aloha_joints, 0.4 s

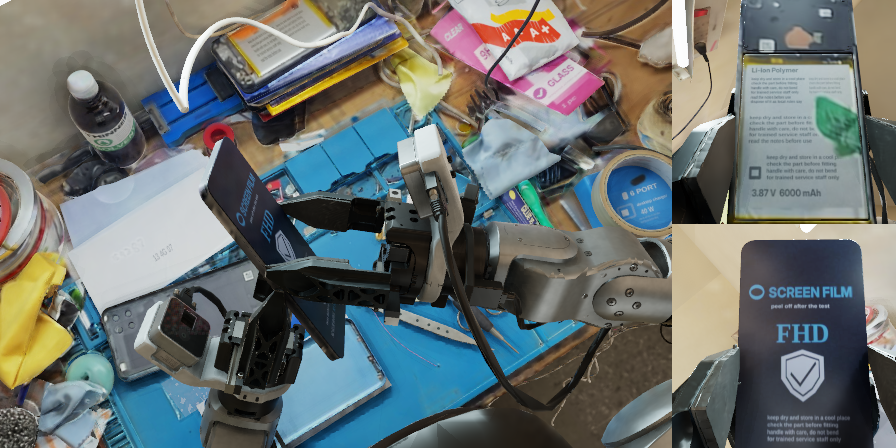R joints -12 -60 21 -50 96 2 -5, 241 -22 241, 60 79 8, 65 -43 -62, 71. L joints -4 2 -10 -13 -78 31 -48, 230 -8 221, 39 -52 76, -65 43 63, 71. Camera 104 23 697, 27 -16 -95, -51 -86 0
[-0.069, 0.039, -0.178, -0.220, -1.367, 0.538, -0.844, 0.89, -0.209, -1.040, 0.358, -0.871, 1.673, 0.034, -0.094, 0.89]

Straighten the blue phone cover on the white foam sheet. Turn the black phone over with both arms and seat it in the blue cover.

[-0.071, 0.040, -0.180, -0.218, -1.363, 0.532, -0.849, 1.00, -0.204, -1.040, 0.358, -0.871, 1.687, 0.034, -0.094, 0.63]
